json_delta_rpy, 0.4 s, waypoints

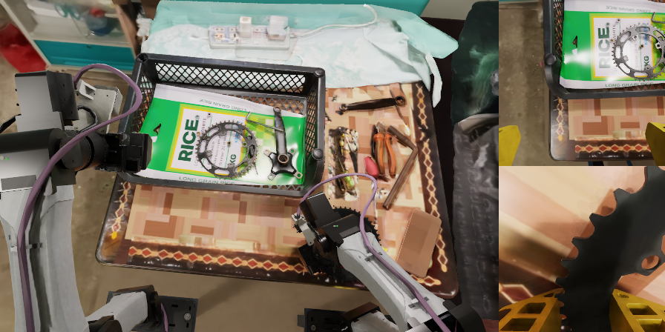R 156 -151 12, -2 -1 -100, 52 -85 0, 31. L 277 273 306, 49 0 -87, -2 -100 -1, 94. Camera 27 19 868, 38 1 -92, 8 -100 2

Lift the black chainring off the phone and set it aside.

{"right": {"position": {"x": 2.8, "y": 2.0, "z": 0.2}, "rotation": {"roll": 0.4, "pitch": -0.5, "yaw": 0.0}, "grip": 0.53}}
